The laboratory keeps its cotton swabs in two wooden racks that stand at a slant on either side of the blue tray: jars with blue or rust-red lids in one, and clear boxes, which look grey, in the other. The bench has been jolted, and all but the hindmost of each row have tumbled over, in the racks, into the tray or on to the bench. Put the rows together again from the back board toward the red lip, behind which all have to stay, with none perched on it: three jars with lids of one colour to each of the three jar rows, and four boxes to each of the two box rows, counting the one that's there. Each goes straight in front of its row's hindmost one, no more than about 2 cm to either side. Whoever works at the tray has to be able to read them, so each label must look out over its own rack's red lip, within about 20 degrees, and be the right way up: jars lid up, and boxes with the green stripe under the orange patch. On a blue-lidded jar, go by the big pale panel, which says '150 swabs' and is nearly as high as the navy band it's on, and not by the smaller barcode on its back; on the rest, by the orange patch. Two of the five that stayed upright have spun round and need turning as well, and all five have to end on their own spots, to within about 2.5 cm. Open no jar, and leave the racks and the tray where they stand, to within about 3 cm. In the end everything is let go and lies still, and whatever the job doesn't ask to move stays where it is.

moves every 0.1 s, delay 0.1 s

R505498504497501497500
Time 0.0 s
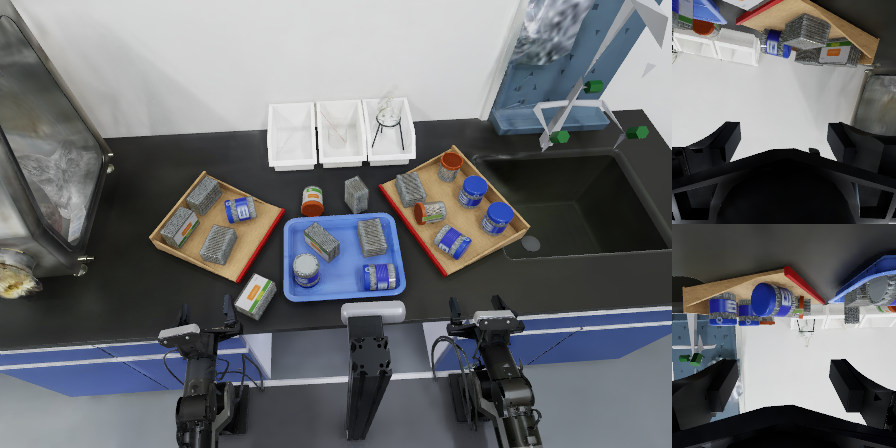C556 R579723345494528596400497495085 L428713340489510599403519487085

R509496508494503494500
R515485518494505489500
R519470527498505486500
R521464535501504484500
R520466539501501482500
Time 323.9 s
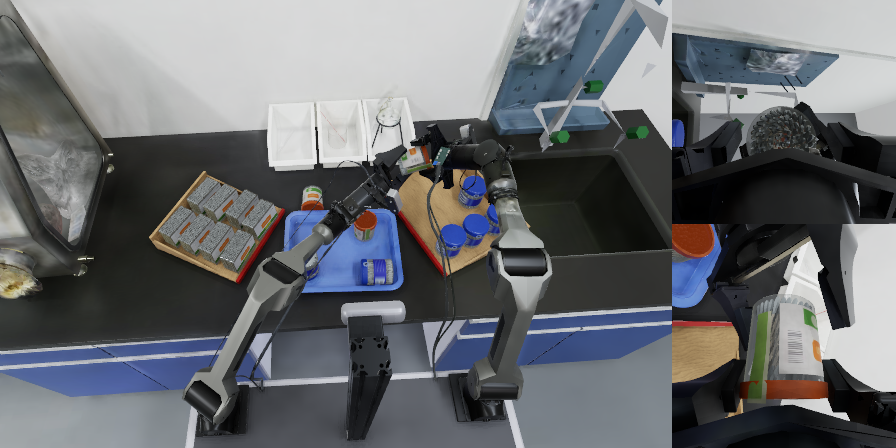C556 R553698434446561558466421552067 L548697431576470558469405492083

hold
L501502500
L501502500
L500502500
hold
L497503498
L493505495
L487507491
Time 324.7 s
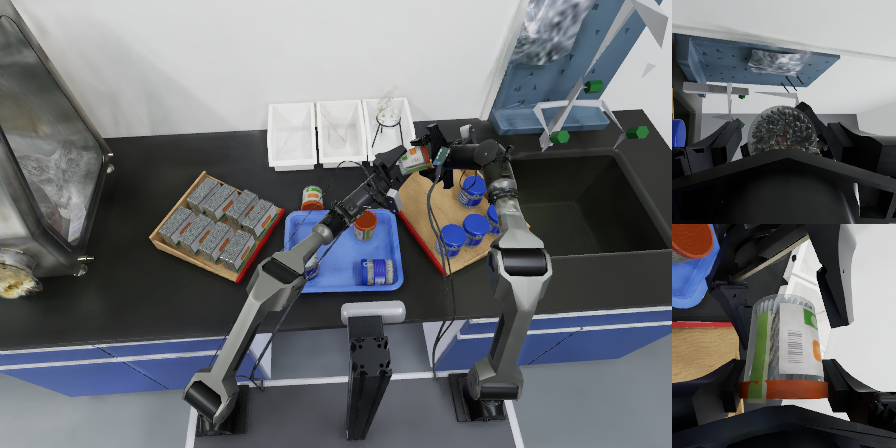C556 R553698434446561558467421552067 L547699430576472558471405494083

L482506487
L469502490501496498500
L459499494499494498500
L463496498499494498500
R503503503501499497490 L463492506497492498500
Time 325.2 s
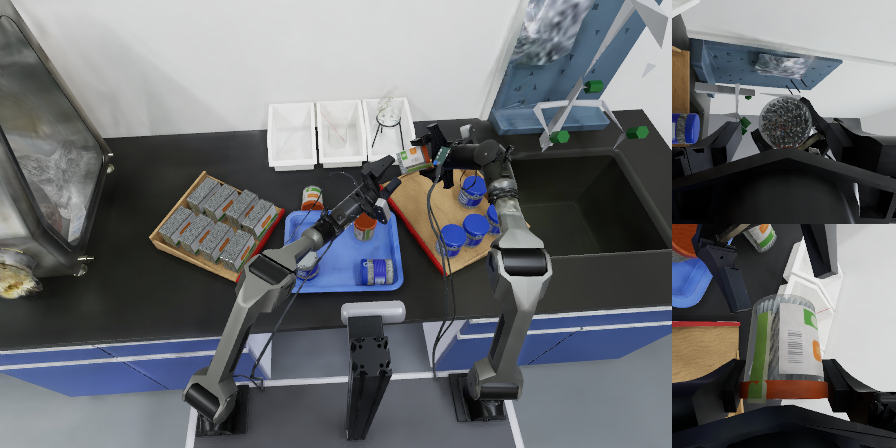C556 R553698434447561558467421552067 L537700425574475562471404496083

R506506505503498494490 L462490511495490498500
R508509507504497492490 L459491515493488499500
R507508506504498493490 L469496513495491500500
R509510508505497491490 L469499513494490500500
R511512510506495489490 L466502513492490500500
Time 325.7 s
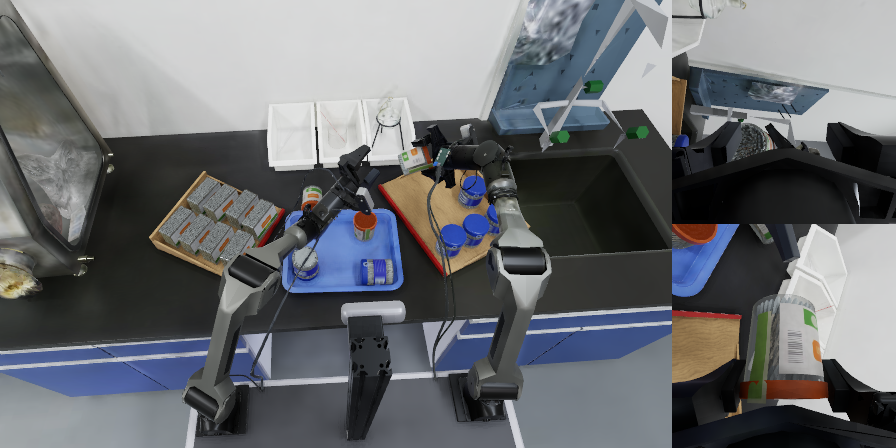C556 R555700436449561560462421548066 L522694429565477573468405498083

R513516511506494486490 L461502515490488500500
R515517513507494485490 L456501515489488499500
R516516514508494484490 L454502513489487499500
R516513514509493484490 L457504511489488499500
R516513514509493483490 L457507509489489499500
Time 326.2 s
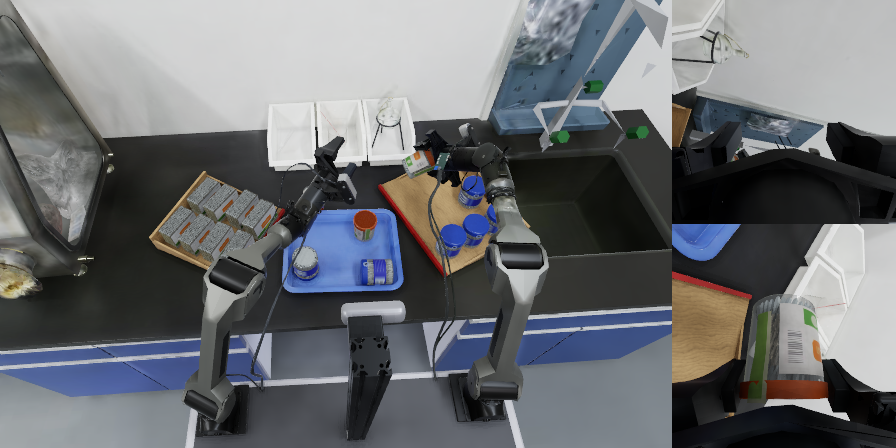C556 R559707440453564561448424540066 L507691432552486584465406506083

R517512514509493482490 L457508507488489499500
R516511514508493483490 L459510506489490498500
R517510514508493483490 L459511504488490497500
R517510514509492482490 L458511502488490497500
R516508513509493483490 L461512501488490497500
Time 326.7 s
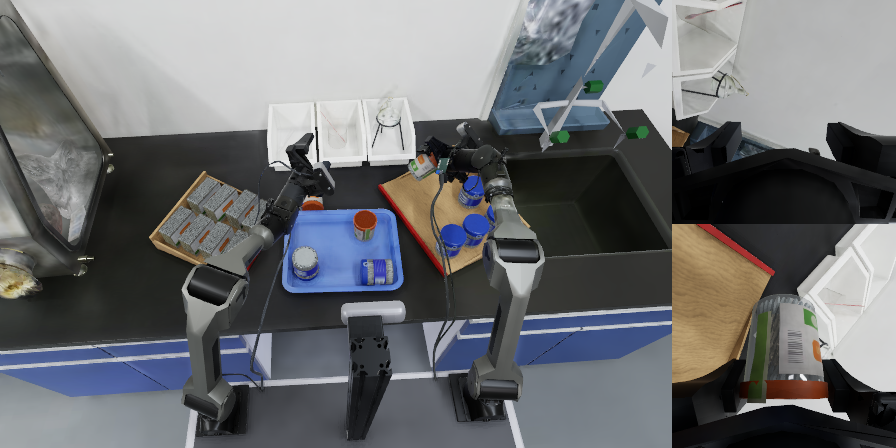C556 R565715446460566564430433525066 L487689433536499593458411515083

R517508514509493482490 L461513499488490496500
R518507515509493482490 L460514497487490496500
R517505514508493483490 L463515497488492497500
R518505514508493482490 L463514494488492497500
R518505515509492481490 L462515492487492495500
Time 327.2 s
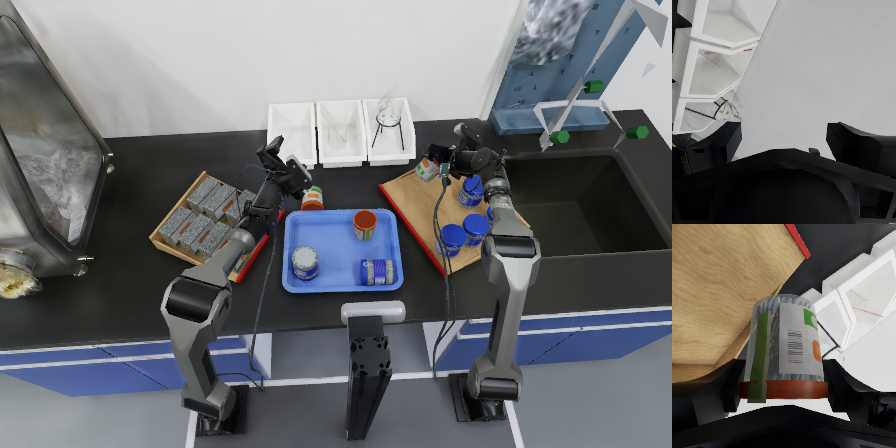C556 R571721451466567566417446512066 L470688429522511597446419522083

R516503513509493483490 L468515492488493495500
R518502514509493482490 L468515490488493494500
R519501515509492480490 L467515487487492492500
R517499514509493482490 L472516489488494493500
R518499515509493481490 L472513487488494492500
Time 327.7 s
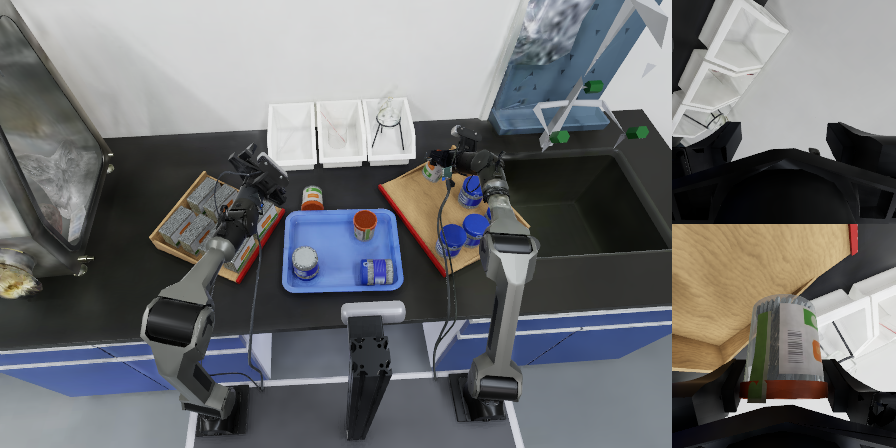C556 R576727456471567569408461499066 L457687422514522597433430525083

R520499516510493480490 L472513483487494490500
R517496514509494483490 L478514487489496493500
R518495514509494482490 L480512484489496490500
R519494516510493480490 L480510481488497487500
R516491513509495483490 L485513486490498490500
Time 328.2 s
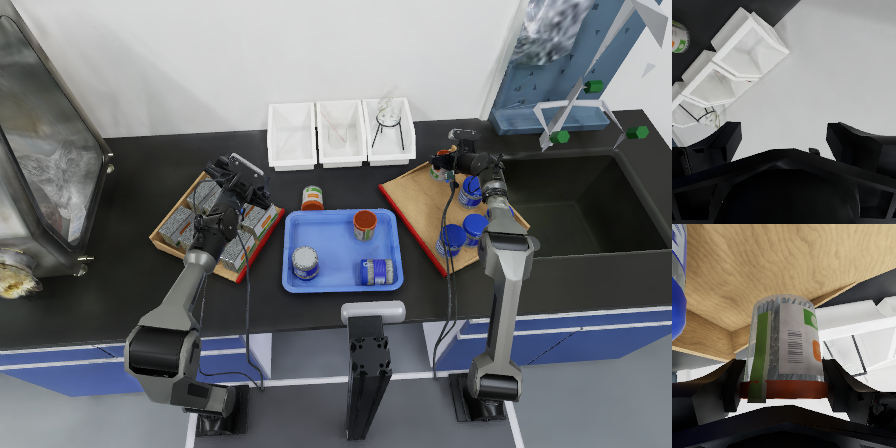C556 R582732462477565572403482486066 L447682410511530595418449526083

R515490512508495484490 L489509484491500489500
R515489512508496484490 L490508480490501487500
R513486511508497487490 L494513486490502490500
R510484507506498490490 L497511484490503489500
R507483505505499493490 L501511481489504487500
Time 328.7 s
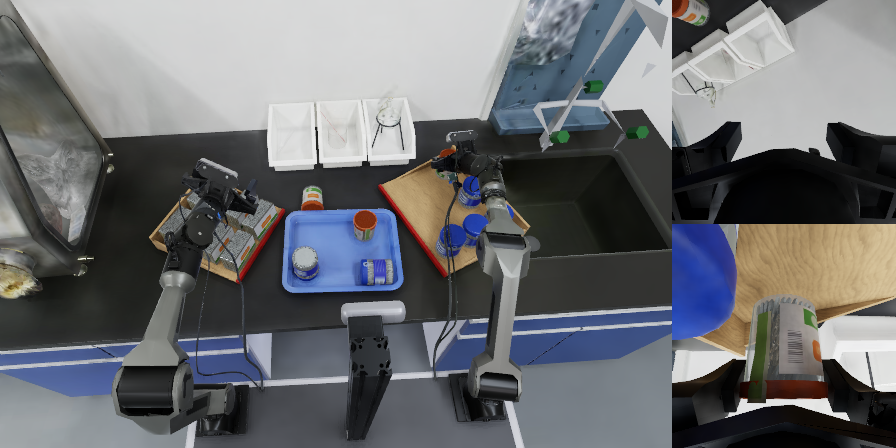C556 R586735465481564575402496479066 L443674399516529594409468526083

R505481503505500495490 L503515485489504489500
R504482503505500495490 L505516487489505489500
R504482503504500496490 L506520489489505489500
R503484502504500496490 L507521490489506489500
R502486501503500497490 L507521495490505490500
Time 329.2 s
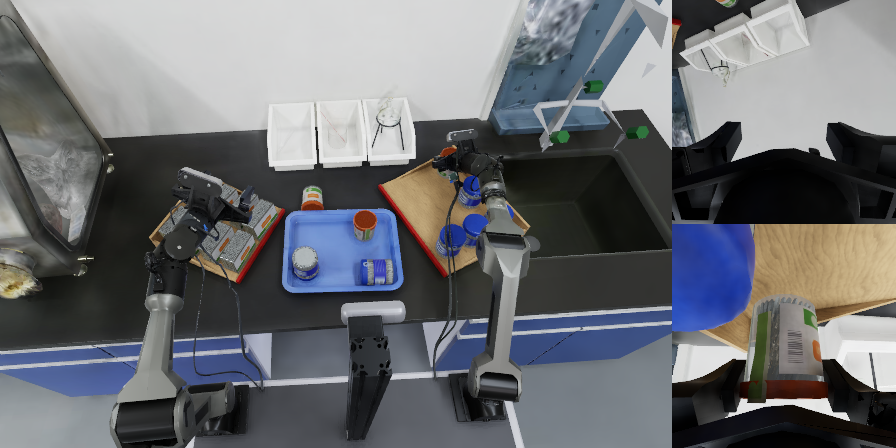C556 R587734466483563576402499479066 L444668388525527593406484530083

R501490501 L507523499490505492500
R500496500 L506524502490505494500
L506526504490505495500
L506526505490505495500
L506526506490505495500
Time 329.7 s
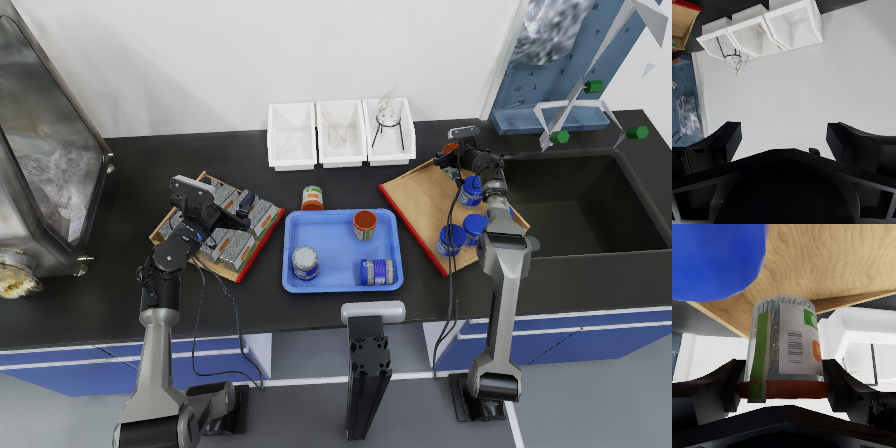C556 R587731466484561577402501479066 L446666382530525592406492533083

L506526506490505495500
L506525507490505495500
L505526509490504496500
L504527512491504497500
L503528514490503498500
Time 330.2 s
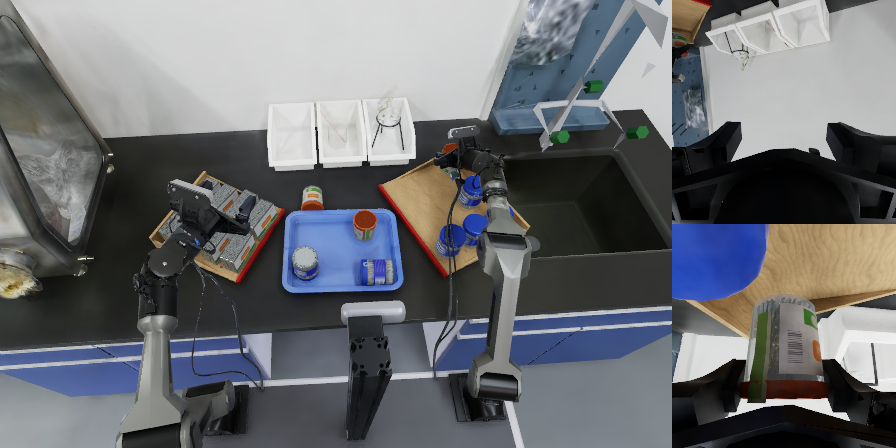C556 R587731466484561577402501479066 L447665380533524591406495535083

L503529515490503498500
L503528515491503498500
L503528515491503499500
L503527514491503499500
L502522512493502499500
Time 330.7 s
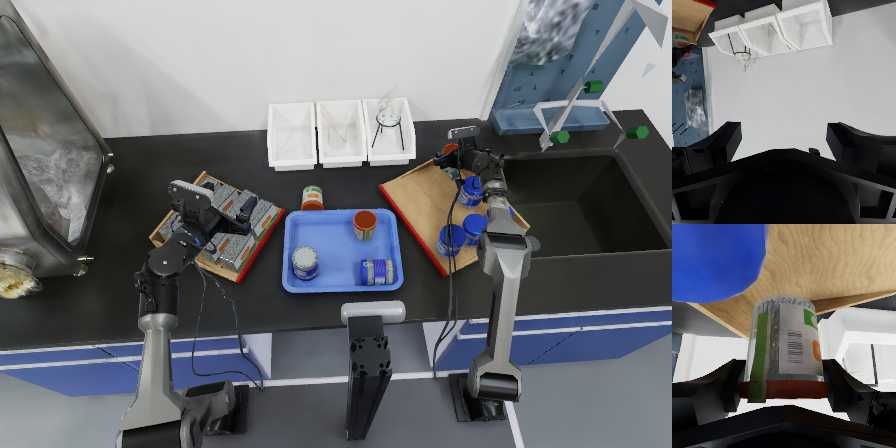C556 R587731466484561577402501479066 L447667381534527590407498536083

L501514508495501499500
L500507504
L500502501
hold
hold
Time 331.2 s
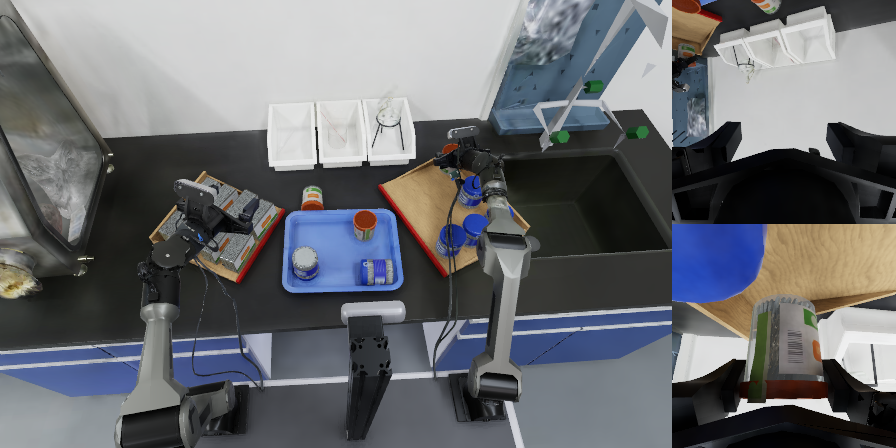C556 R587731466484561577402501479066 L447672383535531588407500537083

hold
R501508502500501501490
R503517503
R503522505501503502490
R503528505501504503490
R504527505500504503490
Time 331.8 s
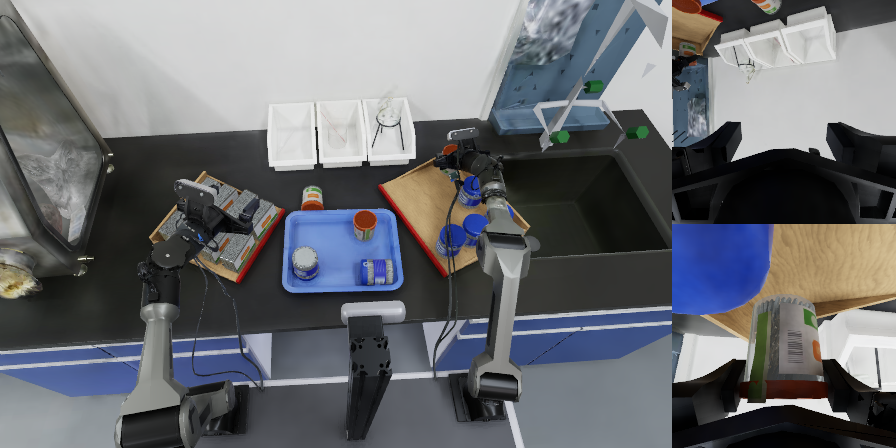C556 R588735467486560579402502481066 L447672383535531588407500537083

R504524504500502502490
R503519503
R503515502
R503511501
R503509500
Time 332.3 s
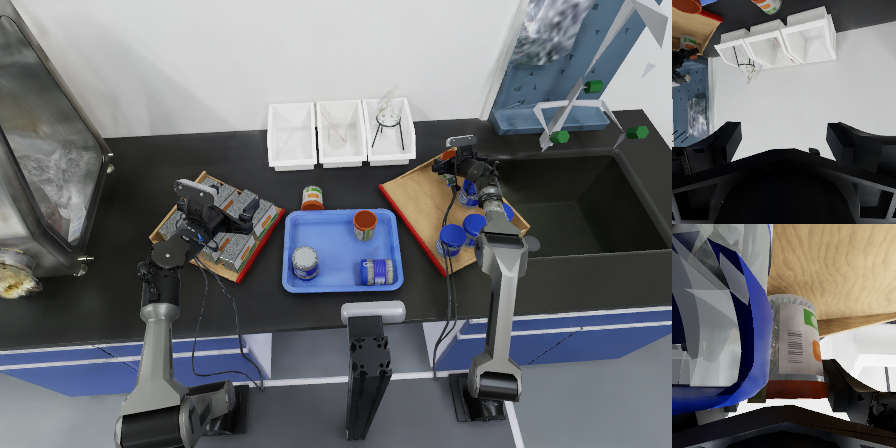C556 R589740468486559580402501482066 L447672383535531588407501537083

R503508500
R503507500
R503507500499501502515
R503506500499501502515
R503504500499501501510
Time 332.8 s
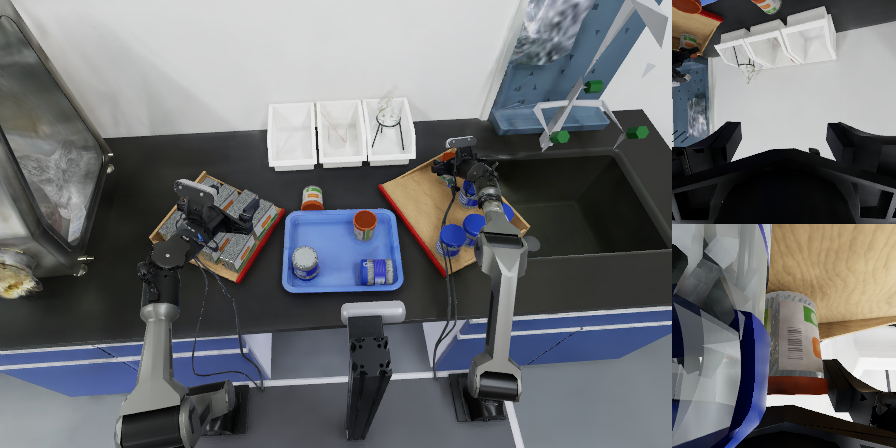C556 R589741469486559579402500483079 L447672383535531588407501537083

R503503500
R502502500
hold
hold
hold
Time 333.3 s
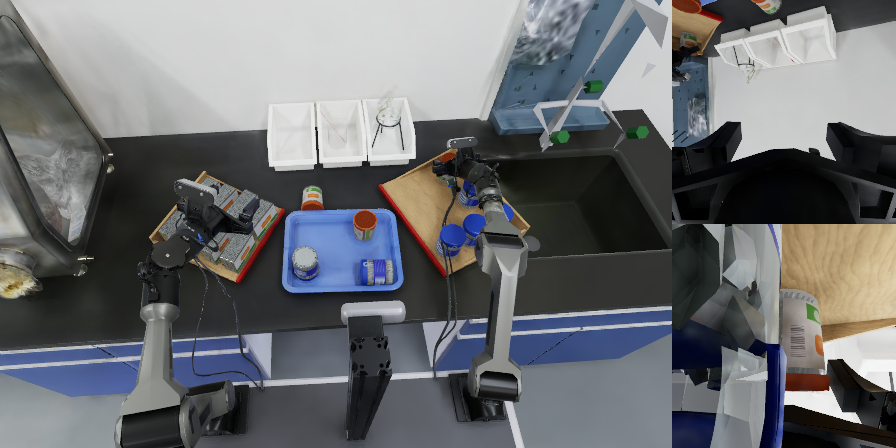C556 R590742469486559579401500483080 L447672383535531588407500537083

R499492499
R499483498
R495470498499500501500
R491457498500500502500
R479446498501502504505
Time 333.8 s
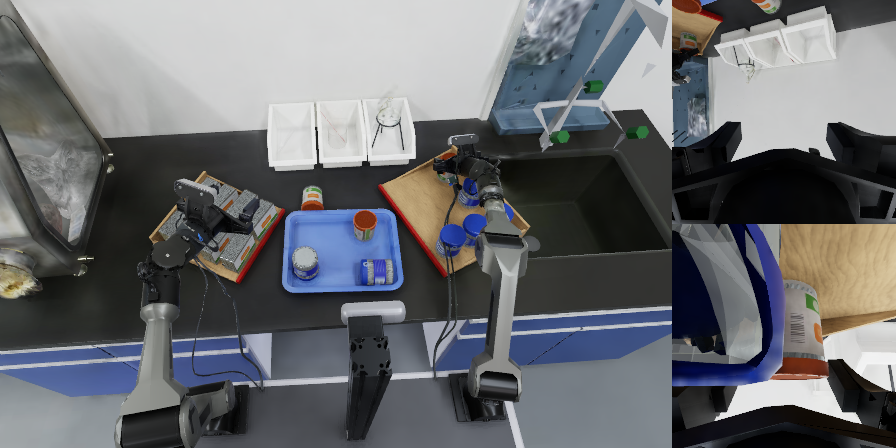C556 R590737468487561578401499484080 L447672383535531588407500537083

R467441499501504506505
R457452497499507508500
R453465494497508509500
R455474493497510510500
R457484489495512509500
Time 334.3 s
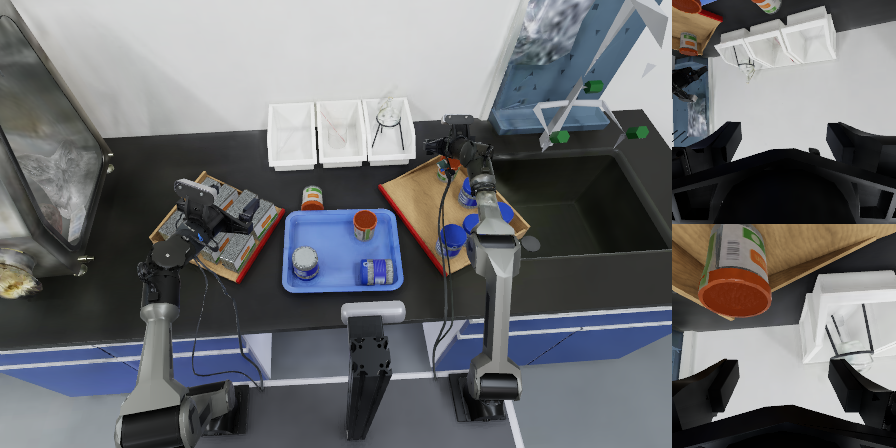C556 R577720467488562578401489493083 L447672383535531588407500537083

R459489486494514509500
R468492487495511506500
R470497484494512505500
R471502480493514504500
R475503481494513502500
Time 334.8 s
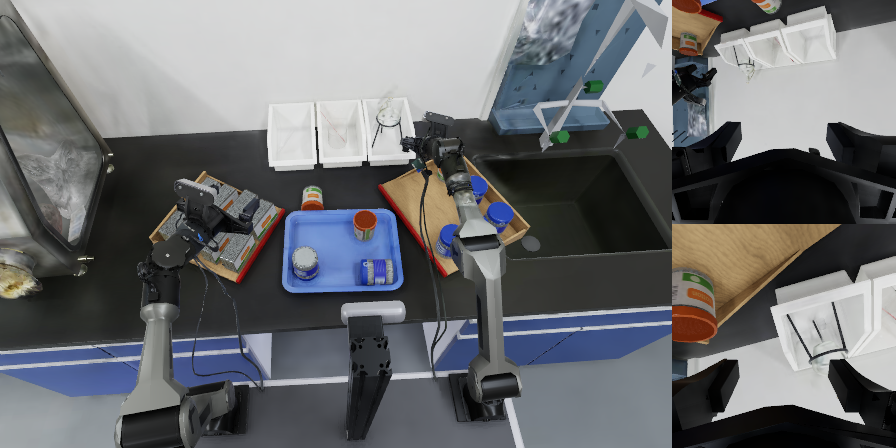C556 R561718460496570572404478516083 L447672383535531588407501537083

R475507478494513501500
R473510475494513500500
R476510475494513499500
R476508473495514498500
R475507470497514496500
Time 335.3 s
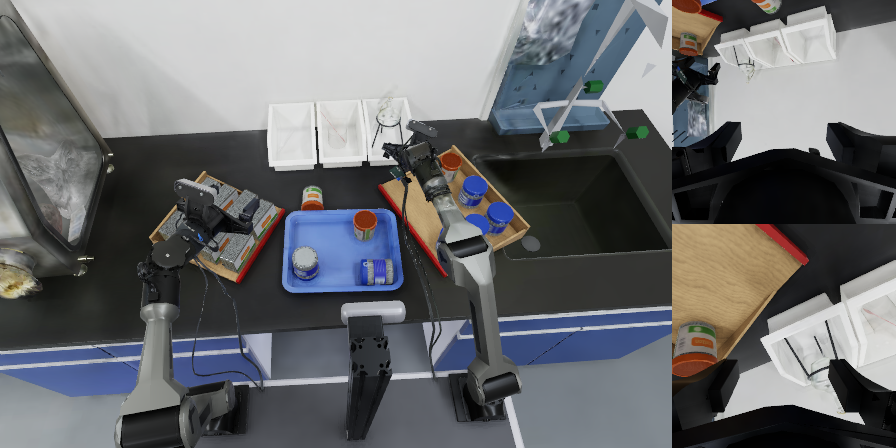C556 R550721451504575566409476534083 L447672383535531588407501537083

R475506468497515495500
R486504478498510494500
R486504478500509494500
R486504475501509492500
R482504470501511492500
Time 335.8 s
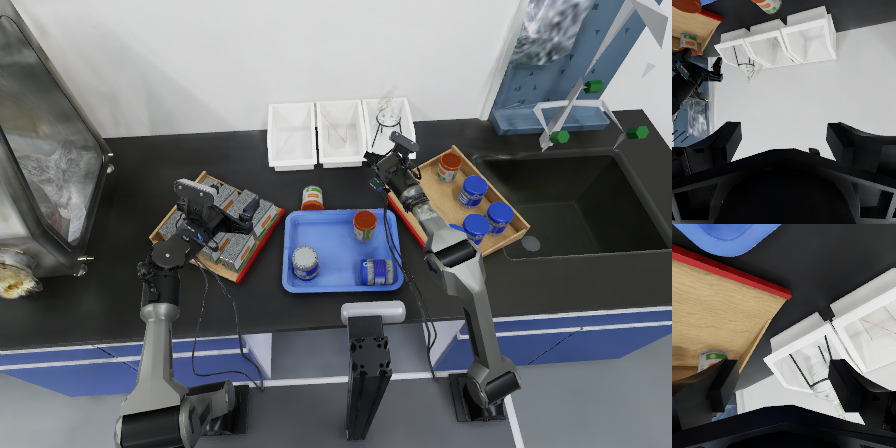C556 R538722440515576563417475550083 L447672383535531588407501537083

R487502478501507492500
R487504477501505491500
R491506477501505489500
R493507476501505489500
R494506479501504489500
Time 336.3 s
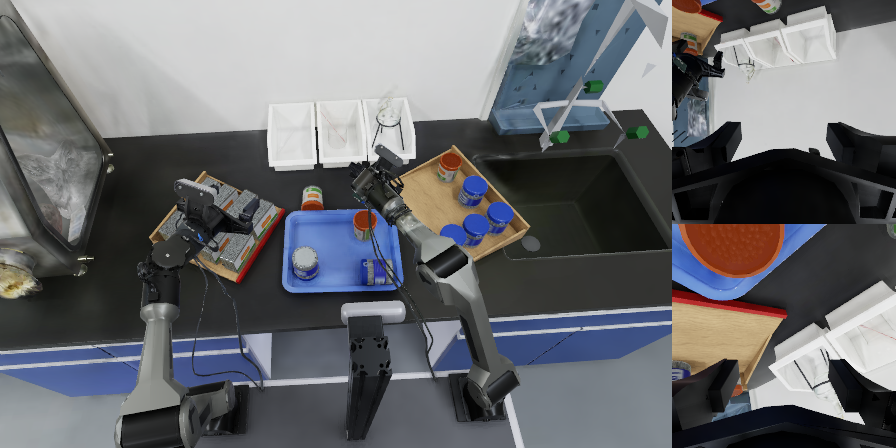C556 R528723430521575563421475556083 L447672383535531588407501537083

R497506482501503489500
R502506485500502488500
R506507488500502488500
R508506490500502488500
R509505491500502488500
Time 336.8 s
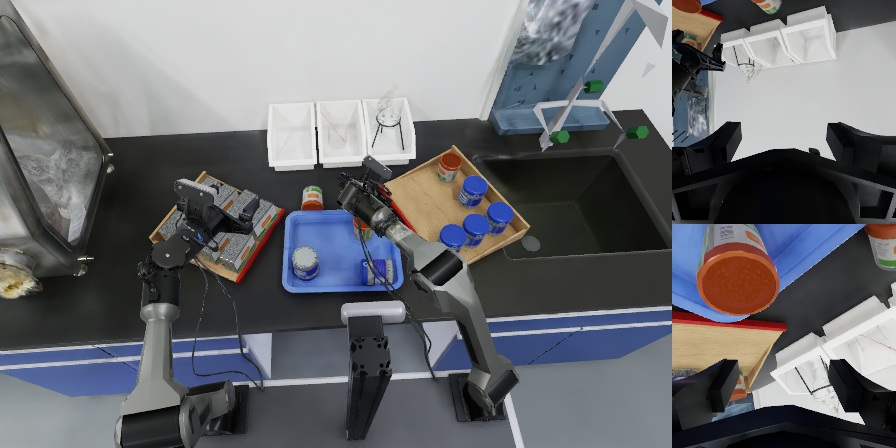C556 R523724424522574563421475557083 L447672383535531588407501537083

R509505491500501488500
R509505491500501487500
R509505491500501487500
R511504494500501488500
R513503496500501488500
